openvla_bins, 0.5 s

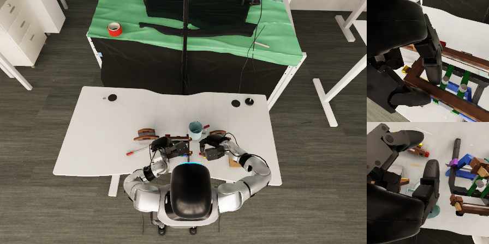R 113 159 1086, -31 72 62, -70 -61 36, 28, tips 3 64 131, 1 102 126, -44 44 62. L -56 148 1051, 31 54 78, 3 82 -58, 16, tips 17 -70 128, 17 -90 131, -33 -36 59. Camera 1129, 2 -50 -87

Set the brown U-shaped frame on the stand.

130 132 132 113 135 141 86 128 128 128 128 128 128 128 128 128 128 127 128 128 128 128 0 128 128 128 128 128 128 128 128 128
